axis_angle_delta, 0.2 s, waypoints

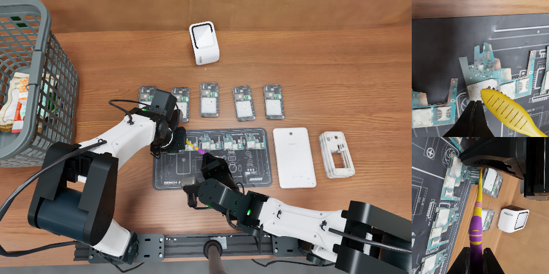R 235 22 93, 81 33 -49, 42 27 87, 11. L 287 111 27, 3 -28 -96, -2 -96 28, 0. Camera 63 32 783, 32 -1 -95, -3 -100 0

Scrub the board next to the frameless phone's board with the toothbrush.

right position: 0.0 -0.5 -0.3; rotation: 0.63 -0.44 -0.63 4.0; gripper: 0.0
left position: 0.4 -0.1 -1.2; rotation: -0.04 -0.30 0.95 1.6
